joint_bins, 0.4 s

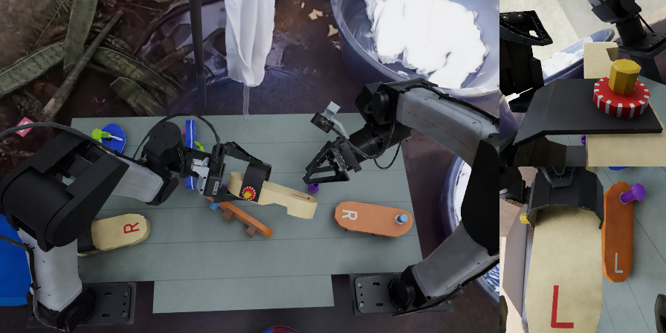R joints 10 110 69 -73 -62 -46, 241 -142 266, -34 84 -43, 46 -25 -85, 97. L joints -34 125 45 75 73 34, 235 -21 249, -30 -95 -2, -83 27 -49, 75. Camera 55 3 883, 31 -3 -95, -3 -100 2

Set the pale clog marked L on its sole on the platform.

128 127 128 130 128 130 255 127 130 128 133 128 126 88
